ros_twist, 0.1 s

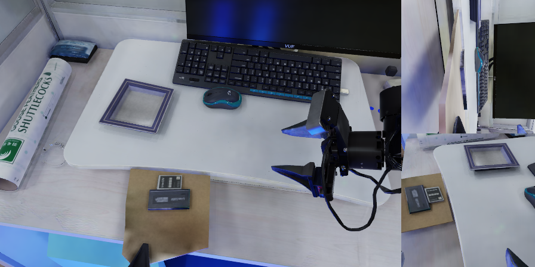R 391 -137 137, 17 88 -43, 98 -20 -1, 80. L 218 78 19, 99 4 -14, 14 1 99, 4. Camera 86 -42 559, 60 10 -80, 16 -99 0

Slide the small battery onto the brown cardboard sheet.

right_twist: {linear: {x: 0.000, y: 0.000, z: 0.000}, angular: {x: 0.00, y: 0.00, z: 0.00}}
right_gripper: {position: 0.080}
left_twist: {linear: {x: 0.000, y: 0.000, z: 0.000}, angular: {x: 0.00, y: 0.00, z: 0.00}}
left_gripper: {position: 0.000}
